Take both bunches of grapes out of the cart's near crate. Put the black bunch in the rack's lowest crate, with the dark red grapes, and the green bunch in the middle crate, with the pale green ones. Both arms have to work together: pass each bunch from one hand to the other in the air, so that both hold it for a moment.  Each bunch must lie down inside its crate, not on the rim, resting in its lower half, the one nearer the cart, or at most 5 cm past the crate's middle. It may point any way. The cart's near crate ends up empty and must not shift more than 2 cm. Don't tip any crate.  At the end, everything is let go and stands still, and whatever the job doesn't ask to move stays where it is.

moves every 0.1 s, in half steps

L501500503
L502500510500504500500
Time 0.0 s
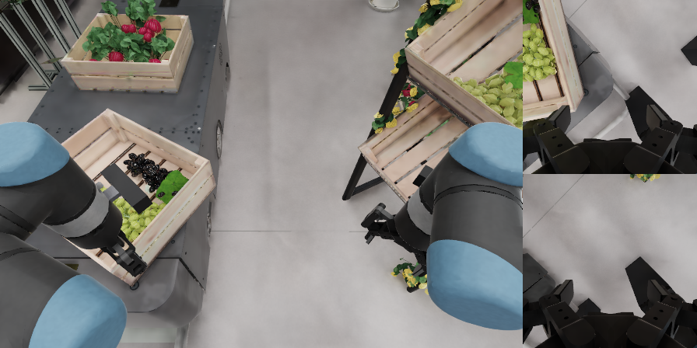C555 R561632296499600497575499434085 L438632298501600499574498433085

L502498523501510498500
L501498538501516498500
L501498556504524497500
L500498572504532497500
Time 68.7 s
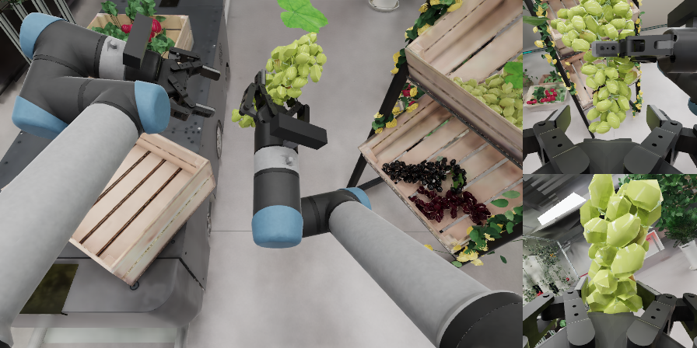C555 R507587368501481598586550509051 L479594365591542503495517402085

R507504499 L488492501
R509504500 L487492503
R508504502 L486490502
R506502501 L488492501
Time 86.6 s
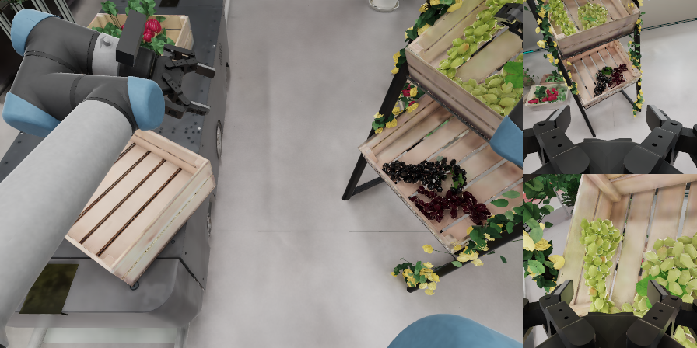C555 R623573383536542583580532449085 L477593366591542504496517402085

hold
hold
hold
hold
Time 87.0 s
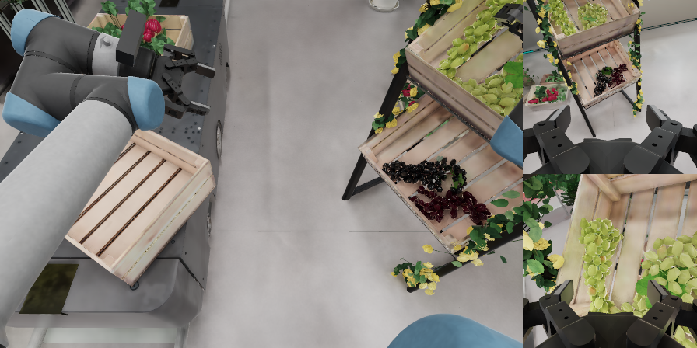C555 R623573383536542583580532449085 L477593366591542504496517402085

hold
hold
hold
hold
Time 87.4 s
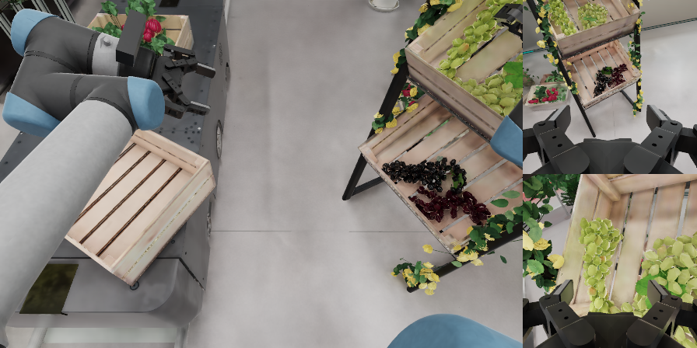C555 R623573383536542583580532449085 L477593366591542504496517402085

done
